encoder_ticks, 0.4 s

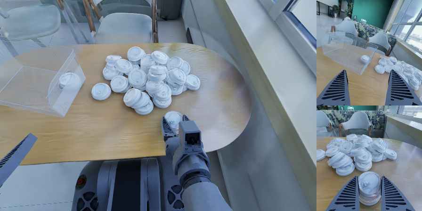R joints -102 -19 -8 -150 33 -55 -35, 458 -171 62, 83 3 -56, 4 -100 1, 65. L joints 141 -16 -8 -168 -17 32 -11, 358 250 186, 93 -2 -35, 10 -94 32, 119. Camera 254 -87 545, 48 -5 -88, -6 -100 3
888,1829,1952,346,2420,1427,1654,65,3651,1861,1954,131,1855,2410,1924,119

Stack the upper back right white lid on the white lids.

893,1835,1963,325,2434,1395,1650,91,3651,1861,1954,131,1855,2410,1924,119
